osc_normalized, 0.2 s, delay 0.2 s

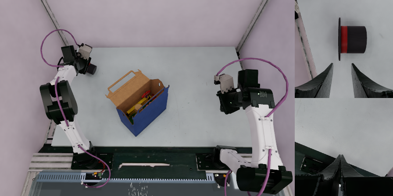R 197 -300 203, 43 20 -88, 42 -91 0, 0. L 520 413 108, 75 -1 -66, -29 -91 -31, 30. Camera -163 11 941, 49 3 -87, 0 -100 -3

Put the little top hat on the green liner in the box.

[0.000, 0.000, 0.000, 0.000, 0.000, 0.000, 1.00, 0.000, 0.000, 0.000, 0.000, 0.000, 0.000, 0.27]
